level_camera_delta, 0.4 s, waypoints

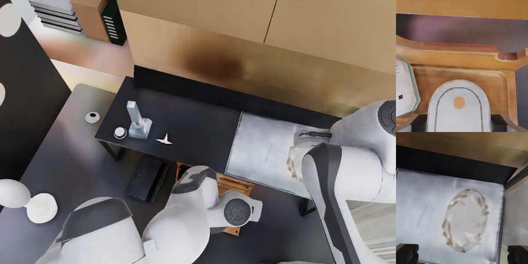R 344 700 296, 2 97 23, 100 0 -10, 78. L 125 1033 229, 5 95 31, 97 2 -22, 49. Camera 1133, 1 90 43, 100 -1 0

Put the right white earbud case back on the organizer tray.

R500500500500500500501 L510514510503500498496
